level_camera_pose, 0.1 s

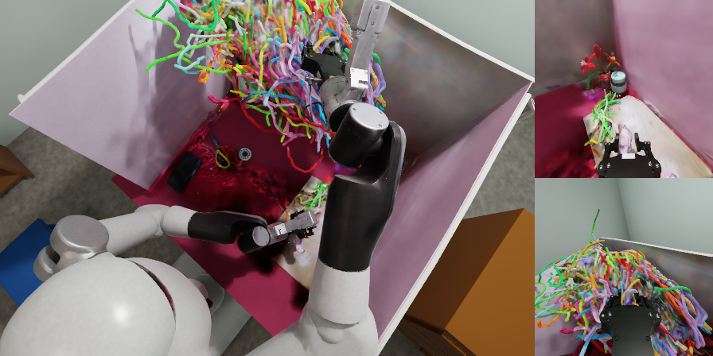R 102 505 401, -11 40 91, 97 25 0, 30. L 144 1009 111, 74 62 27, 34 0 -94, 36. Camera 1118, 0 97 26, 100 0 0
R526626350489540591597525500030 L536752278574562527534500406036

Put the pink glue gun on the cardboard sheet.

R526626350489540591597525500000 L544756276573564524531500405000
